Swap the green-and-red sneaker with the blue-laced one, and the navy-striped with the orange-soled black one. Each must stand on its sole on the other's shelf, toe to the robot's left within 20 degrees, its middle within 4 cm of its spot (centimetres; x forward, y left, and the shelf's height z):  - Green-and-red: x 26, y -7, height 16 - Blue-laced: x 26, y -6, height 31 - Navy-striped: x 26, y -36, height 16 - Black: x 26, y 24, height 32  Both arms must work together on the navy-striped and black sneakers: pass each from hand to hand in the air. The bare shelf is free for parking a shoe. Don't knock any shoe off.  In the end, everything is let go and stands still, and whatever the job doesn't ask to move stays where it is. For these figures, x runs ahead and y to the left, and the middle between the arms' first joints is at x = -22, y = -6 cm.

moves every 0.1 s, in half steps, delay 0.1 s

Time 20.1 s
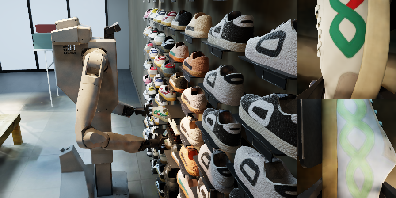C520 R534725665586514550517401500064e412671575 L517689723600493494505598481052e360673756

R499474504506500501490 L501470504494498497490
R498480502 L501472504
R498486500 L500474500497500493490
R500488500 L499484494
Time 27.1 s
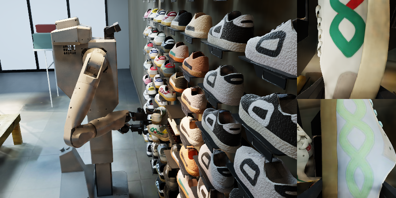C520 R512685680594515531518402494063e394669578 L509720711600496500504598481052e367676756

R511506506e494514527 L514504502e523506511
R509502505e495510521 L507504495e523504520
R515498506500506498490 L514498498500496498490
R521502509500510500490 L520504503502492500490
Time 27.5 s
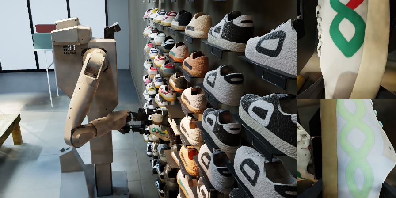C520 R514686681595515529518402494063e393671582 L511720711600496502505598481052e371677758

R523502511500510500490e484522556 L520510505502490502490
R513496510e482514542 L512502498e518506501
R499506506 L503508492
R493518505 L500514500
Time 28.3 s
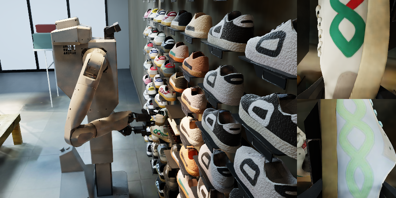C520 R518688682596514524516401493063e391673590 L514724713600496507505598483052e375678757

R491520507 L499512494
R493518505 L499508496e497502492
R493516505 L499506496e497500493
R493516505 L495506491
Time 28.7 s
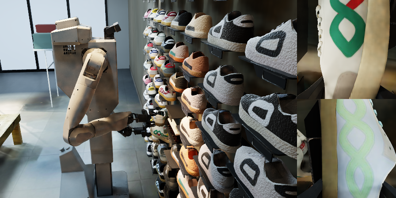C520 R518689681597512523514401493063e388674592 L514725712600495506506598482052e375679756

R493516505 L493506493
R493514503 L493506493
R495510503 L496506501
R495508503 L498504500
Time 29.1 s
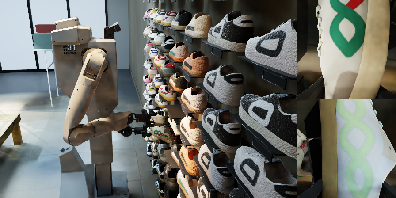C520 R518689681597512523514401493063e388674593 L514725712600495507506598482052e375679755

R495506503
R495506503
R497504504
R497504504
R498502502
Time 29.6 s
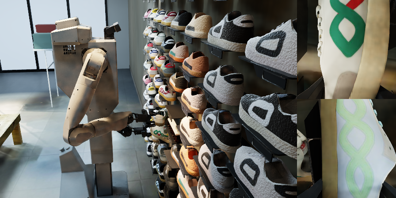C520 R518688682596513523515401493063e388674593 L514725712600496507506598482052e375679755

hold
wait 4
R498502502500500500522 L500502500500500500522
R498500502500500500522 L500500500500500500522
R500500500500500500519 L500500500500500500519
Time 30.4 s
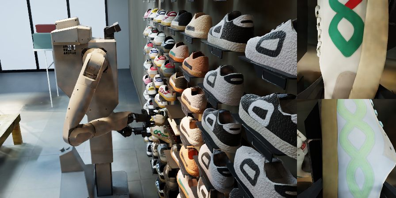C520 R517689683596513525516402493073e388674593 L514725712600495507506598482062e375679755

R508494489
R508494489
R507496493
R507496495
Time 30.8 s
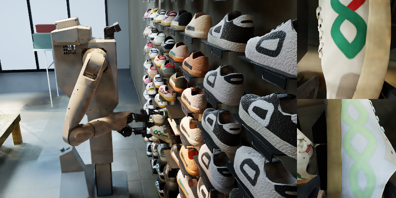C520 R516689683596514525517402492083e388673593 L514725712600495507506598482072e375679755

R505498497e502500500 Le506500513
R487496494501492496500 L477500479503514507500
R473494490499484492500 L455498461509528509500
R475502492497486495500 L465496479507520505500
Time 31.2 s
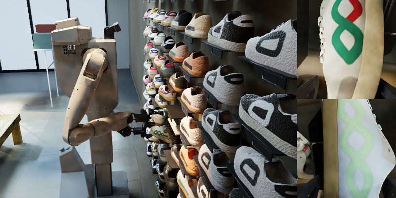C520 R516688683596511527514401492083e388673591 L512724708600497501503598482072e375678758

R471506490496486497500 L460502480507520507500
R467494493499482494500 L449502458508528511500
R475496494499486496500 L460494466505522507500
R489496508498490500500 L490482486507518507500
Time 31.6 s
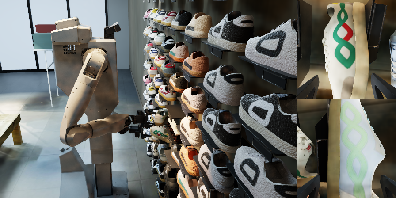C520 R511688681593508537510401495083e387669583 L504723700599502483496599488072e374675769

R501478533500490498500 L514470488509522509500
R506464545501490494500 L530462502506518503500
R507458548501490494500 L540476528503506496500
R519474523501494496500 L539500540
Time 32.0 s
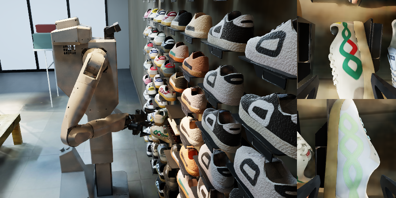C520 R510685686591507542510401497083e389669582 L506718698596507471491599492072e376672777

R528486500 L530508533
R534494487 L533508535
R534494487 L537508540
R526496490 L533506537
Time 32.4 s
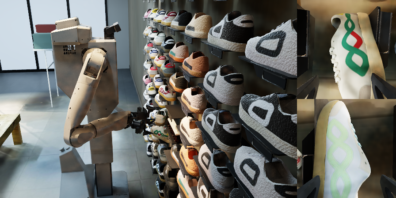C520 R514682687590506544509401496083e393671583 L510718702595506470491599491072e379672779

R524496489 L529506536
R521496491 L524508532
R524496489 L524508530
R520496491 L522508529
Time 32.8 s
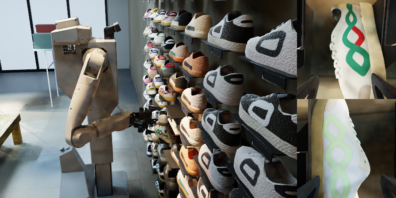C520 R518681686589506544509400496083e395671582 L514718705595506470491599492072e381672780

R517498492 L516508527
R517498492 L511508522
R520498491 L508508517
R520498491 L506508517
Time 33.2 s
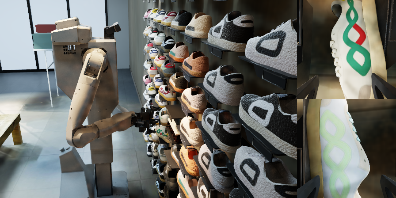C520 R521681685589506544509400495083e397671582 L516718707595506470491599492072e382672780

R517498492 L506508515
R513498494 L504506513
R509498495 L503506510
R505500497 L503506510
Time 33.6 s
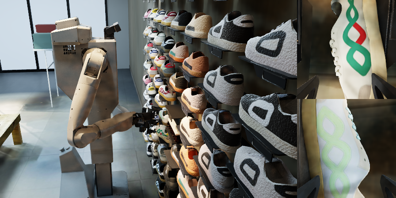C520 R523681684590506544508400496083e398672582 L517718707595506470491599492072e383672780

R504498499 L501506508
R504500499 L499506506
R504498499 L499506504
R502500498 L499504504
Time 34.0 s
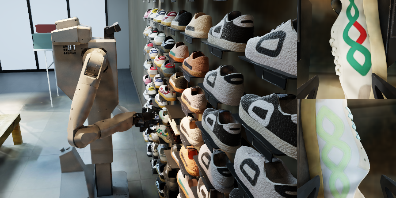C520 R523681684589506544508400496083e398672582 L517718708595506471491599492072e383672780

L499504504
L499504504
L500504502
L500504502
L500504502
L500504502
L500504502
R483502490500502502500 L480492523501498504495
R465504479498504502500 L462480543501496504495
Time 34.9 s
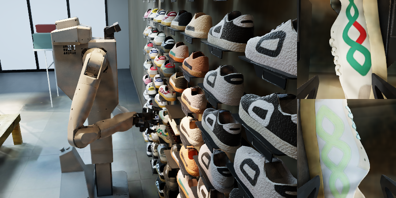C520 R523681683590506544508400496083e398671581 L517718709596507471490599492071e382672782

R465508479 L460474541
R466516483497504504500 L458468524500504500490
R472518482499506504500 L467456522497504504490
R473516478499506504500 L468444526496502501495
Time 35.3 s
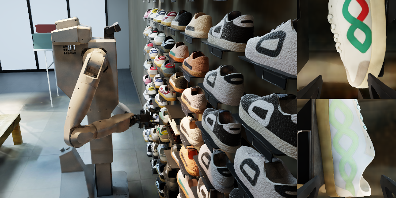C520 R519684678591508541510400498083e394669579 L513716723597513477486599495060e378666789

R500500500500500500500 L500500500500500500500
R500500500500500500500 L500500500500500500500
R502494500 L499490480
R494500501 L491460466493506493500
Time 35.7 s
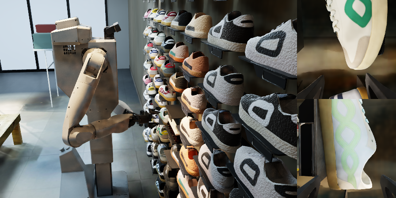C520 R519684676592508539509400498083e392668578 L513716730597517482483598497057e376663793

R491504505 L490480472495506495500
R493502505 L490490472496508497500
R493502503 L488488470494508497500
L490488470494506497500
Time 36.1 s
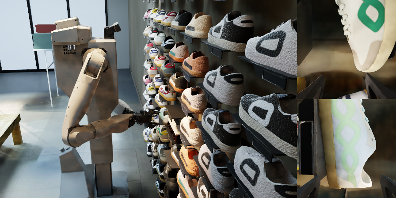C520 R518685676592508539509400498083e392668578 L513713730597515482484599496057e376663793

L493490479496504497500
L496492483
L497494490
L499498494
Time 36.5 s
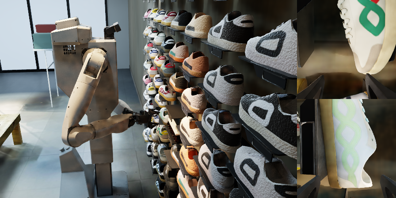C520 R518685676592508539510400498083e392668578 L512713729597514480485599495057e376663793

L499498496
hold
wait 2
R496516483498506502496 L492508471500508498510
R493532467495512503500 L486516441500518498510
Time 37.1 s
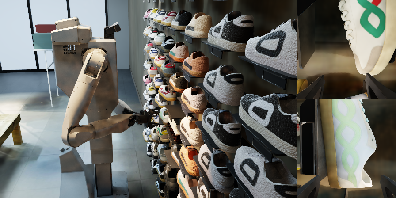C520 R518685676592508538510400498083e391668578 L512712727597513479485599495059e376663793

R491538464497512506500 L486518439500518498506
R492540460495512505500 L497514447503514496510
R490544456495516505500 L502514444503516494510
R491536462495514505500 L505510452503514496506
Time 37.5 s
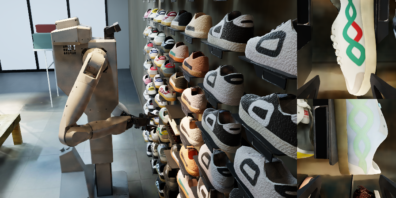C520 R516690669594511531511401499079e387666578 L508716714594513467485599497072e377665791

R489542462495514507500 L525508463502516498500
R489548452495516507500 L546508472503520496500
R490554442495518507500 L555504486503512496500
R486562443495518509500 L551496497
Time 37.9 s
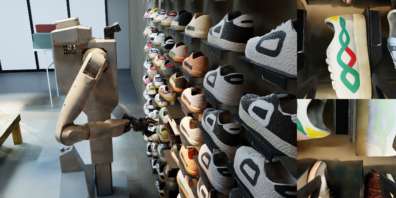C520 R514698661597515521515401501079e383665579 L510719705589512455486599499075e383668789

R491558446495518507494 L539496493
R499552449495520507494 L534498491
R507548452493520507495 L530504490
R512546457493520507500e481514546 L532504488
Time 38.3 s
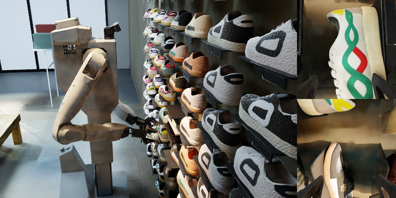C520 R513709651598520508520402503073e379665582 L518717704589510456488599498075e388670787

R527536467495512505500e491520547 L525504495
R535528481499508504500 L516502500
R546522492 L492498513
R554514491500504500500 L477496521
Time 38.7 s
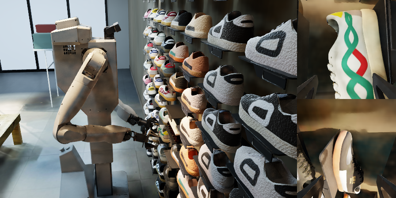C520 R517716645597524499524403503073e378668589 L521718703589510456488599498075e390671785

R548504491 L473494520
R539502495 L473498520
R531506498e513514524 L482496516
R529508498e510514526 L486498514
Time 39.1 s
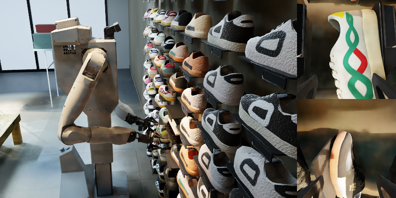C520 R524717644597524498524403503073e383671591 L516717704589511455487599499075e387669788

R524502499 L488498514
R522500501500502500500 L490500515
R520500499 L492500515
R520500499 L492498515
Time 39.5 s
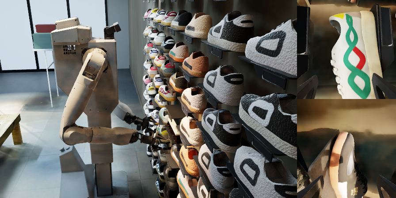C520 R528719643597524497524403503073e385673594 L513716705588511455487599499075e385668789

R520502499 L492498513
R516502498 L494500511
R510500499 L499502510
R506498501 L503500510
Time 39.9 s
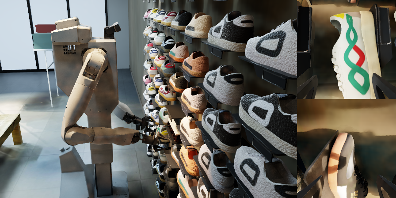C520 R530719643597524497524403503073e386674595 L512716705588511455487599499075e384667790

L503500508
L503500508
L503500508
L503500508
L501500504
hold
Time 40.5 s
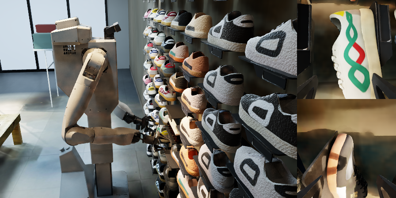C520 R531719643597524497524403503073e387674595 L512716706589511455487599500075e384667791

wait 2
R512500502502492500500 L508504511
R523502505504482501500 L517510521
R534502503504478501500 L522512529
R537500497504478501500 L525514534
